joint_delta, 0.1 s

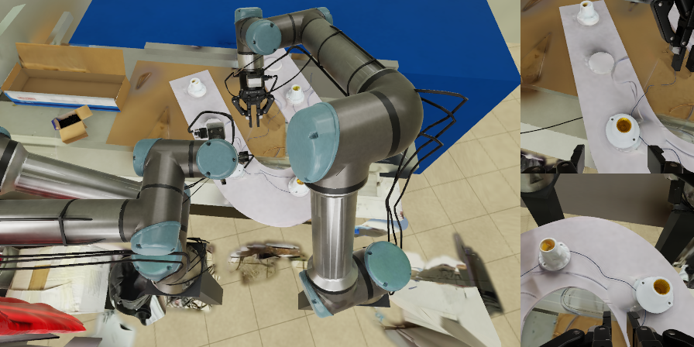R joints 112 -62 76 -75 -84 11, 437 67 173, -49 -8 -87, -16 99 0, 19. L joints 4 -140 141 -87 -61 -279, 275 149 203, 49 9 -87, 21 -98 1, 65. Camera -144 39 942, 46 0 -89, 5 -100 2

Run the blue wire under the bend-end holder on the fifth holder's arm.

R489509523464535562499 L529530529428503533501
